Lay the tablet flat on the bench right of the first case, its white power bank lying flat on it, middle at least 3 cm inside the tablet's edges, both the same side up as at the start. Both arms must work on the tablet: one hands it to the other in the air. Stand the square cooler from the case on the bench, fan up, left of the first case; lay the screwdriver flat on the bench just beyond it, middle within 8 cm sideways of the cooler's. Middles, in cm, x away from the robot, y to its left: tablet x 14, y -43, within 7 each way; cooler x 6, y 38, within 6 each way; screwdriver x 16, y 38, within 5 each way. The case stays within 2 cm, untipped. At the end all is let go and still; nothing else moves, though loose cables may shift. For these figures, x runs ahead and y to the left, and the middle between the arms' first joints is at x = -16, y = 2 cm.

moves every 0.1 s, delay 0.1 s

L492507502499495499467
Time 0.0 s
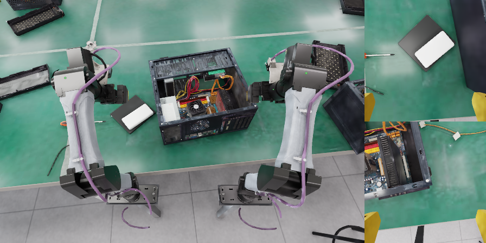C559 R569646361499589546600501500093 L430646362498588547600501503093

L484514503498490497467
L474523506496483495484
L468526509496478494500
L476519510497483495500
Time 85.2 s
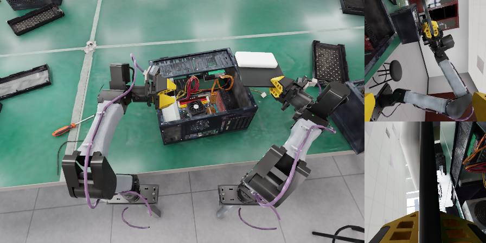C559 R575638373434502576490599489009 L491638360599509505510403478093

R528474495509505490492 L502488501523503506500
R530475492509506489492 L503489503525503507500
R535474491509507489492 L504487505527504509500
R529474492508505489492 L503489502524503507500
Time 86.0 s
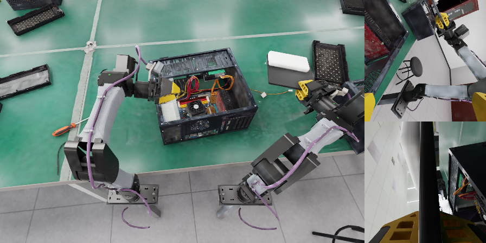C559 R602640370457506590489599489009 L492639361597525502524413456093

R521477479507504489492 L503488507524504507500
R520478476507504489492 L503489508525504507500
R523478472508505489492 L503489509526504508500
R517475476508502489492 L503488510524503506500
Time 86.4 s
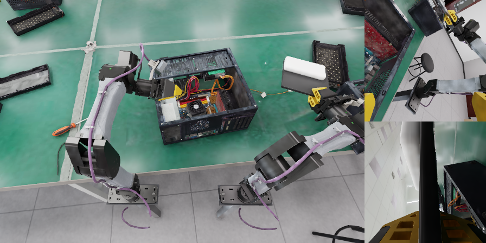C559 R611643365469509595490599487009 L492640361595533501528420447093

R513484479508501490492 L503488511524503506500
R510490481508499490492 L503488512525504507500
R509497480509499490492 L504487513527504508500
R504491484510497491492 L503486512524503506500
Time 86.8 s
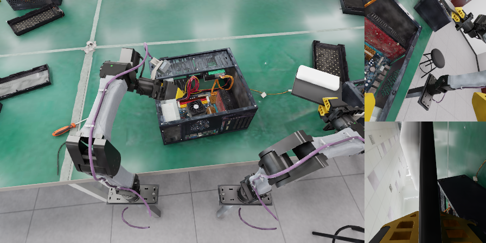C559 R620648359480513597491598485009 L493641362591541502533429438093

R496498489511495492492 L503486511524503506500
R487506495511491493492 L503486513524503506500
R482514498512489493492 L504486514526504507500
R485503499512490492492 L504486514524503505500
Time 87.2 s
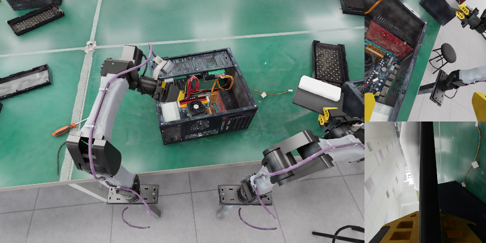C559 R623658355485516597491598482009 L493642362588548503536439429093

R484504500513490493492 L504486515524503506500
R484504501514489493492 L504485516525503506500
R483509502515488493492 L504483517527504507500
R485502503516489493492 L504483516524503505500
